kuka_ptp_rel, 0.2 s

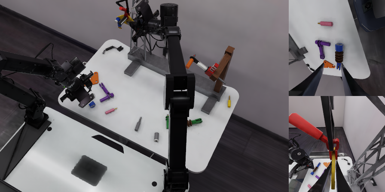R joints 32 122 114 -20 -51 -23, 418 106 354, 6 96 -28, 100 -6 0, 6. L joints -23 64 21 -21 0 95, 208 216 75, 36 -17 -92, -82 42 -39, 44. Camera -399 -397 1233, 51 27 -82, 48 -88 0

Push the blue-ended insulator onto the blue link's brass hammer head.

R: GRIP(0.0)
L: PTP_REL {A1 0.41, A2 -0.37, A3 -0.16, A4 -0.19, A5 0.56, A6 0.32}
L: GRIP(45.7)
